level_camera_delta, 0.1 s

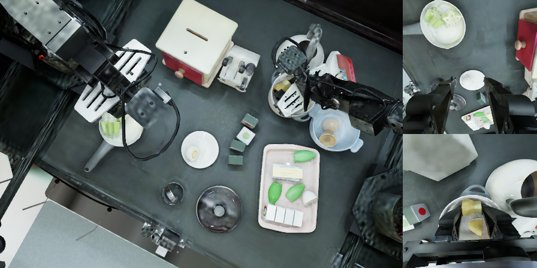R 224 694 202, -26 91 33, 76 -2 64, 38. L -131 516 130, 15 98 -12, 63 0 78, 40. Camera 717, 0 99 12, 100 0 0

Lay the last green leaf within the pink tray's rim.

R500496500500500500462 L498504501501501502499
